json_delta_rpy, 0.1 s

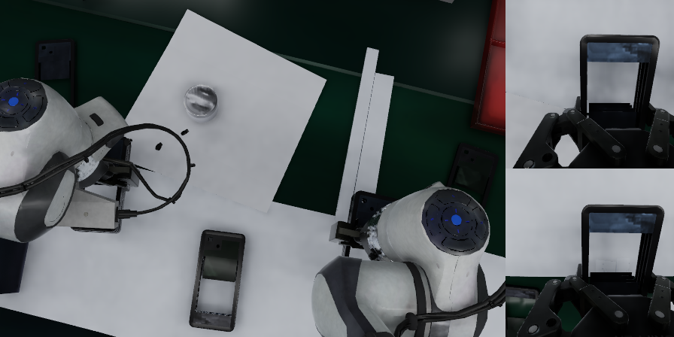R 436 -189 64, -2 2 -100, -3 100 2, 78. L 428 271 60, -8 -2 -100, -19 98 0, 78. Camera 346 -15 898, 20 5 -98, 24 -97 0

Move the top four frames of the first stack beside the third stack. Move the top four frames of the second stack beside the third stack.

{"right": {"position": {"x": -7.3, "y": 9.3, "z": -0.1}, "rotation": {"roll": 0.0, "pitch": 0.0, "yaw": 0.5}, "grip": 0.42}, "left": {"position": {"x": -9.2, "y": -9.1, "z": 0.0}, "rotation": {"roll": 0.0, "pitch": 0.0, "yaw": -0.2}, "grip": 0.43}}
